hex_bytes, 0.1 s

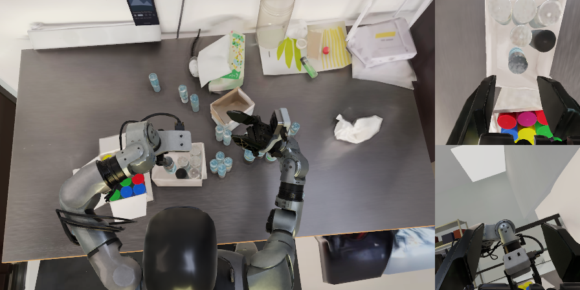R 31 747 275, -77 -63 12, -14 34 93, 60. L -138 898 254, 16 99 4, 7 2 -100, 42. Camera 1050, 0 96 30, 100 0 0

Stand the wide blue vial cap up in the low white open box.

80080080080080080044F7FB80981680080080078A
